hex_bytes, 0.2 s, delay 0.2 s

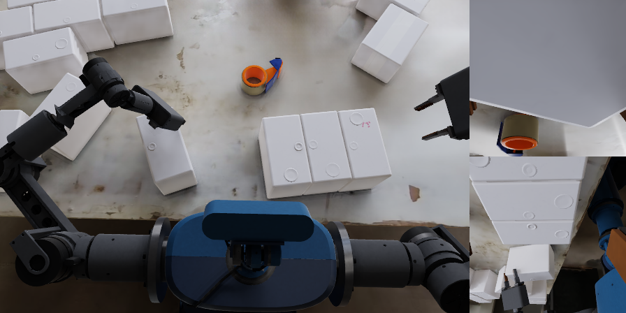R 449 732 343, -48 88 -3, 6 0 -100, 68. L -173 953 468, 27 91 30, -74 0 67, 68. Camera 1100, 1 94 33, 100 -1 0

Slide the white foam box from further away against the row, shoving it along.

80080080080080080000983977A7E682982185A000
